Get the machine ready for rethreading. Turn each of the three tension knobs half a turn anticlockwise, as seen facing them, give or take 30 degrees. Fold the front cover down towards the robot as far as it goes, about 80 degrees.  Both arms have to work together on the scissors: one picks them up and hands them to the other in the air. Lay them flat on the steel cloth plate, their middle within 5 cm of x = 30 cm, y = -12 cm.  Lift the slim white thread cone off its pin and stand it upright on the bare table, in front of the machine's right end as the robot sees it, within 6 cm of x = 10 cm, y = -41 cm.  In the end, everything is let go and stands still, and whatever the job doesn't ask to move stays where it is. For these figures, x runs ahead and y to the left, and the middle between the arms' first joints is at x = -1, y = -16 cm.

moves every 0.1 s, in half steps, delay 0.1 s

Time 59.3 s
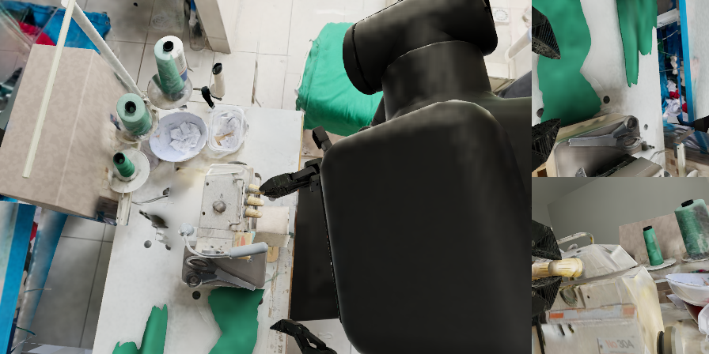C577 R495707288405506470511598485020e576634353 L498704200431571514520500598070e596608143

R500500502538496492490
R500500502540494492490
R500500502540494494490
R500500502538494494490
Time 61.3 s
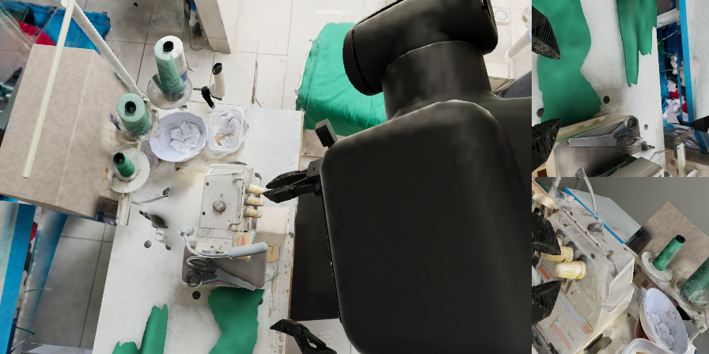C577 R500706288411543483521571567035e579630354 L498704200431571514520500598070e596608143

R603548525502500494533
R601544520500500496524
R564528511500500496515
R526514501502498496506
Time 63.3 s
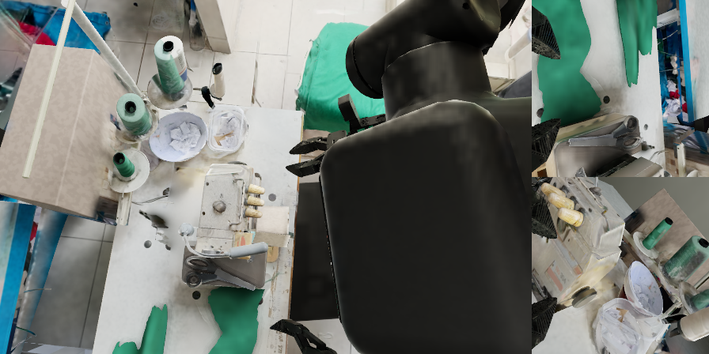C577 R510712311410543488518560578070e591619354 L498704200431571514520500598070e596608143

R474474599526490503500e515446521
R474470601528488501500e513442523
R474464599530486501500e511442523
R474460595530484501500e507442522
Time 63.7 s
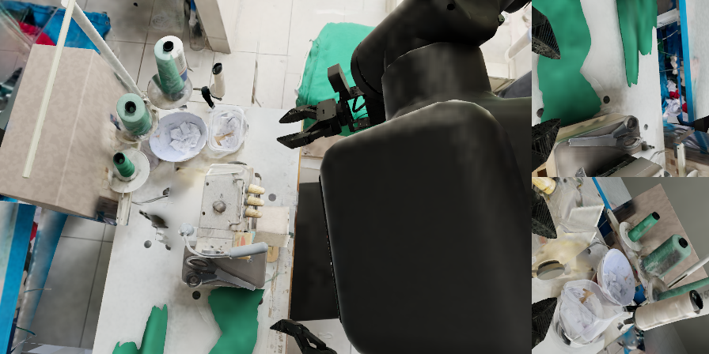C577 R504707330410543489510544589070e594609358 L498704200431571514520500598070e596608143

R476458591530482499500e503442522
R476458585530482499500e501442520
R479458577530482497500e499444518
R479458567528480497500e497446518
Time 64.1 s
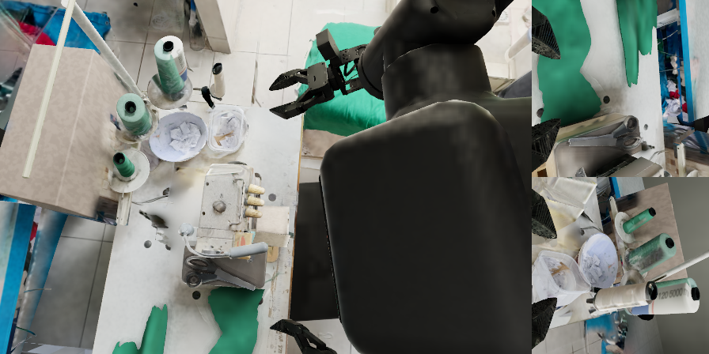C577 R498699348412546487498524597070e595598362 L498704200431571514520500598070e596608143

R479458559526480497500e493450516
R482464551524484495500e493454514
R484468539520486495500e493460512
R489474528516488497500e494468510
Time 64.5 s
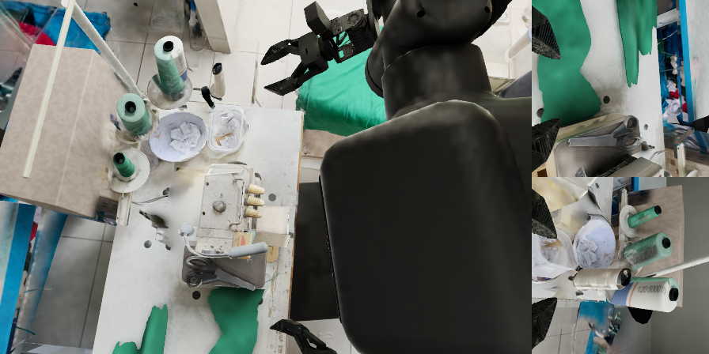C577 R494692360415551485487507599070e594589365 L498704200431571514520500598070e596608143

R491482520512490499500e494478508
R496490510506494498500e496486504
R498496502e498492502
hold
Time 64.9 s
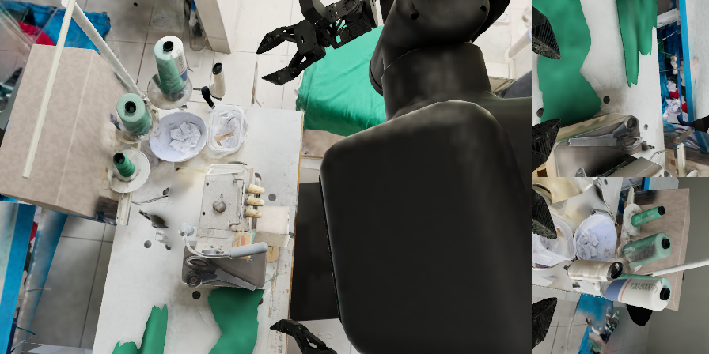C577 R493688364416553485482500598070e592585366 L498704200431571514520500598070e596608143

hold
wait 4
R480506505500478498500
R460514510502456496500
R443514522506450498500
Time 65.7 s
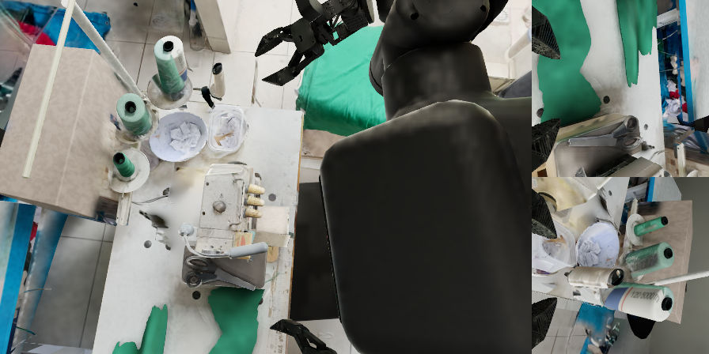C577 R491690363420554474470501595070e588585369 L498704200431571514520500598070e596608143

R441514517504450498500
R441514519504450498495
R441514519504450500495
R442514505504460500491
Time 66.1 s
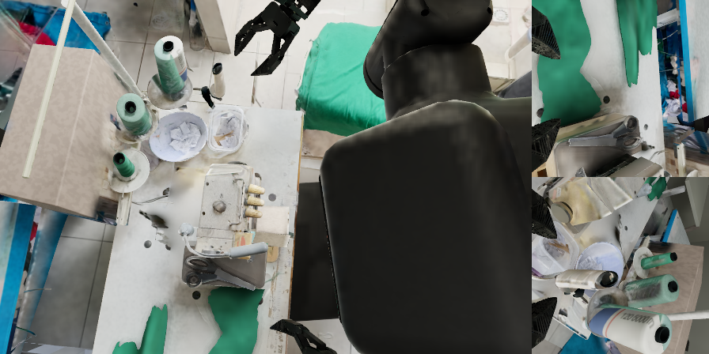C577 R482693366436557448437501578068e571591379 L498704200431571514520500598070e596608143

R440514493504472500493
R447508472502484502487
R452506460500496502489
R468506463500498500487
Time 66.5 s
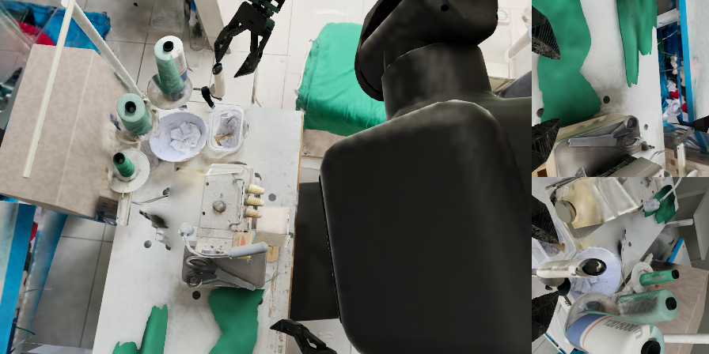C577 R471696363446558439425500567057e557596383 L498704200431571514520500598070e596608143

R479504471500498500491
R489502487500500500460
R498500494500500500460
R500500500500500500462
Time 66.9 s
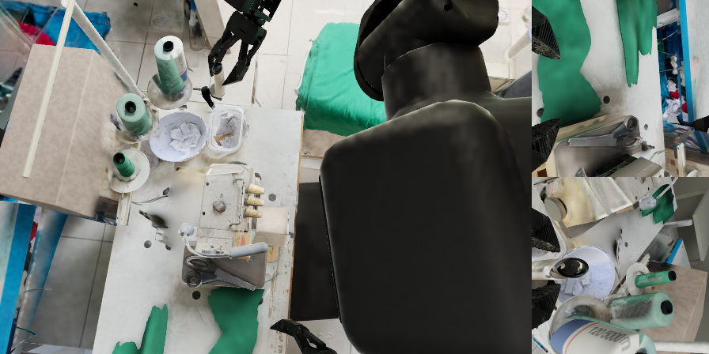C577 R467696358446558439425500566034e554596383 L498704200431571514520500598070e596608143

R500500500500500500472
R500500502500500500472
R500500502500500500472
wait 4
R500472500
R500442500
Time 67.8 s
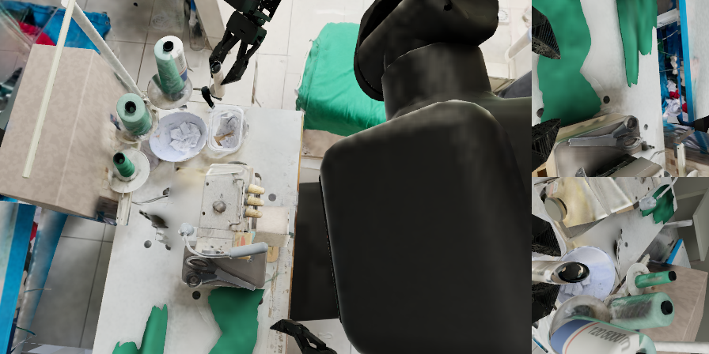C577 R467695358446558439425500566029e555595383 L498704200431571514520500598070e596608143

R504428498
R504426502
R514432501
R522438499
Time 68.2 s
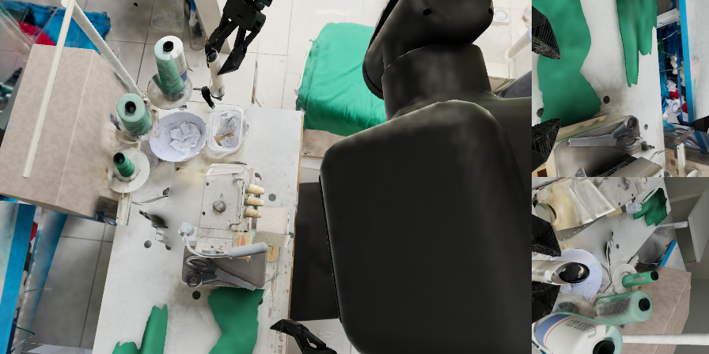C577 R467682358447558438425500566029e564589382 L498704200431571514520500598070e596608143

R569468489500506498490
R607494481500510496490
R623518471498512492490
R616528463498510494490
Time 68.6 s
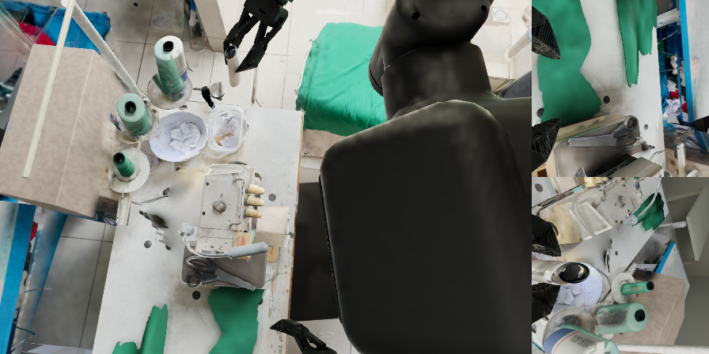C577 R482677355445558440427501568029e578584376 L498704200431571514520500598070e596608143

R592548446498510494490
R573562435498510494490
R552574416496506496490
R538584410496508496490
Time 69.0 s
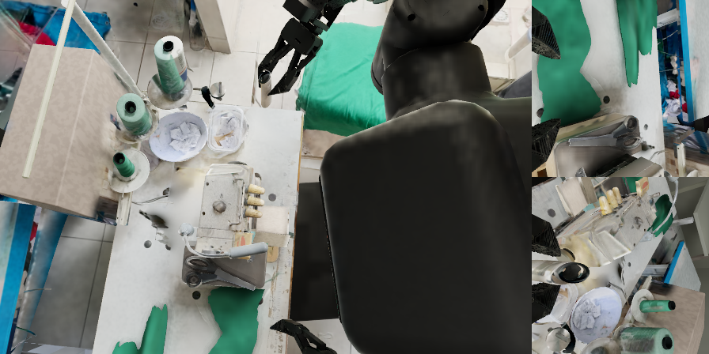C577 R499688344443561444432504573029e588583370 L498704200431571514520500598070e596608143

R530586403496506496490
R528586401498506496490
R526586409498506498490
R524586413496506498490
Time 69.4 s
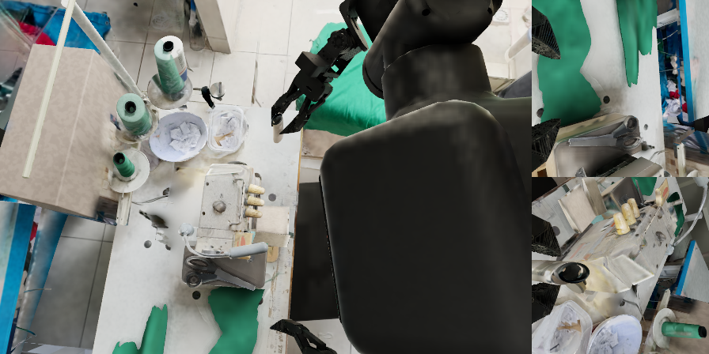C577 R507706326443562447436506577029e589594368 L498704200431571514520500598070e596608143

R517586435498506498490
R508580450
R499578474
R493576486
